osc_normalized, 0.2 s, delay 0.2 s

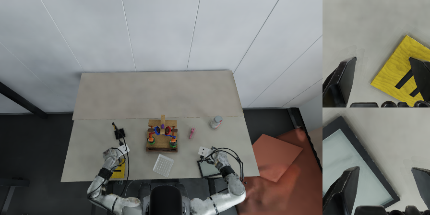R 277 -277 40, 17 4 -99, 94 -31 15, 62. L 265 278 39, 16 -3 -99, -85 -52 -12, 61. Camera 78 22 1104, 44 1 -90, 3 -100 1

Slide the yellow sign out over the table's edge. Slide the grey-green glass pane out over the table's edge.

[0.001, 0.001, 0.000, 0.002, 0.003, 0.004, -0.50, 0.000, 0.000, 0.000, 0.006, 0.004, 0.003, -0.52]
